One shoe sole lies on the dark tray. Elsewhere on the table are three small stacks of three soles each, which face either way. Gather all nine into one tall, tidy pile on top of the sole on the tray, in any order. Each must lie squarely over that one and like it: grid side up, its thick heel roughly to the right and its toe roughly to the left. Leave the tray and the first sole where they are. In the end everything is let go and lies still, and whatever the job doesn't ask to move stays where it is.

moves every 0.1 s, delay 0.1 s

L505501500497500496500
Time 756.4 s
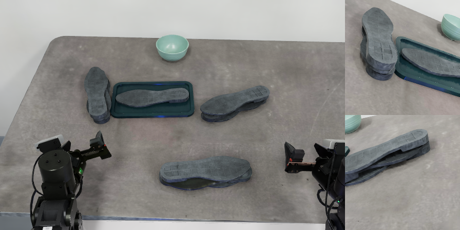C547 R580678388475526593594529517088 L443676391505523597593463504088

L509501499493501492500
L513501498490500487500
L515501498488500485500
L517502498486499484500
L517502498485498484500
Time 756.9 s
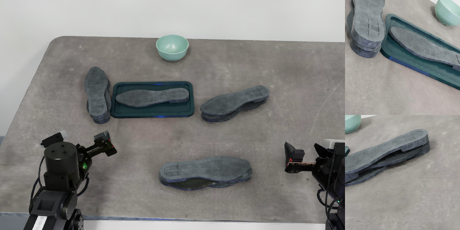C547 R580678388475526593594529517088 L449676390512535593586449508088

L517502498485497485500
L517503498485496485500
L517502498484496486500
L517502498483495486500
L518502497483494487500
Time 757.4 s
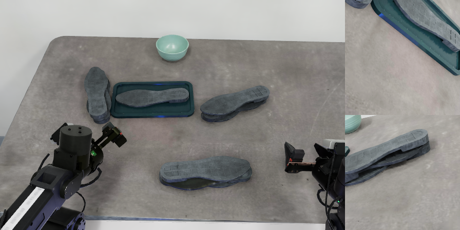C547 R580678388475526593594529517088 L457677389520552583573436523088

L519504497483493489500
L519504497482492490500
L518503497482492490500
L518503497482491491500
L520504496481491492500
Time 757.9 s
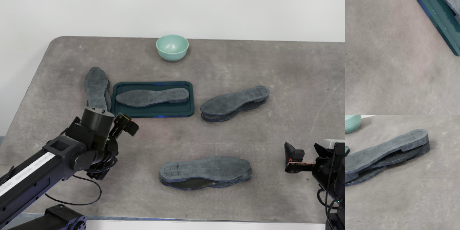C547 R580678388475526593594529517088 L468677388524571566556434550088

L521504495481490494500
L521504495480490495500
L520504495481488497500
L520505495481488499500
L520505495481487501500
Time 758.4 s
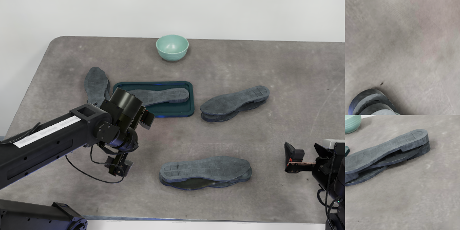C547 R580678388475526593594529517088 L480678386523586546542448575088

L520505494481486502500
L520504493482485504500
L520505493483485505500
L519505493484485507500
L519505492484485509500
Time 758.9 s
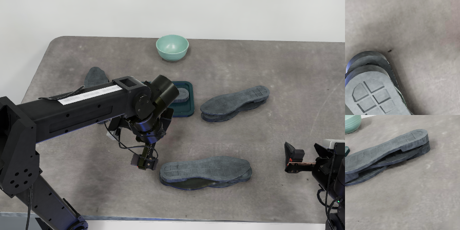C547 R580678388475526593594529517088 L492679385513596525526472593088

L519505492485484511500
L519505492486484513500
L516505491489484514500
L512504492491486514500
L506503493493489512500
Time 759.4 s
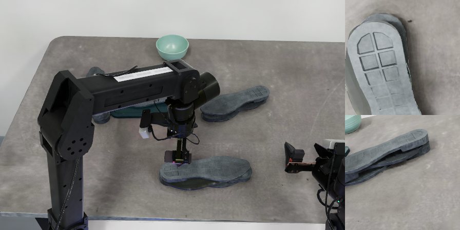C547 R580678388475526593594529517088 L504680384496600508507493600088

L503503495495491511500
L502503495496493511500
L501504495497494510500
L499503496497495509500
L499502497498496508500
